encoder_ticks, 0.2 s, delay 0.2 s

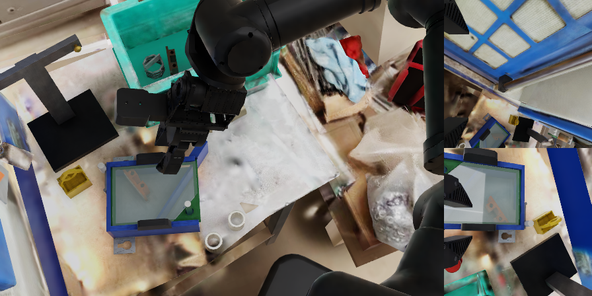R joints -98 -69 102 -117 -116 54 -27, 426 -221 120, 27 22 -94, 55 -83 -4, 41. L joints 136 39 -171 -117 -164 69 47, 265 227 540, 56 -11 -82, -18 -98 1, 108. Camera 178 19 1032, 16 -31 -94, -88 -47 0
937,1259,3214,712,724,2666,1740,41,3590,2488,107,711,181,2832,2578,108

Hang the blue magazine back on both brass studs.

916,1348,3223,806,645,2715,1682,42,3590,2488,107,711,181,2832,2578,108
